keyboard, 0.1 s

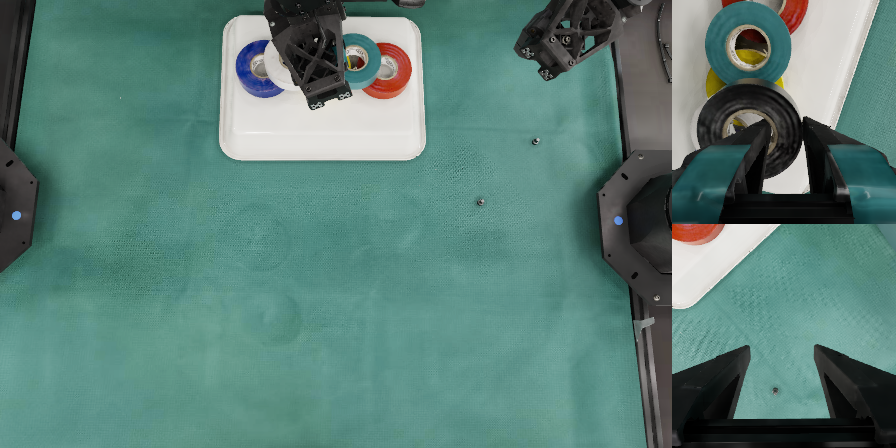R 246 510 323, -26 94 23, 64 -1 76, 40. L 3 543 293, 22 97 6, 28 0 -96, 22. Camera 678, 3 98 19, 100 -3 0

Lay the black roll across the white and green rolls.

L> d1 f2 w3 x15
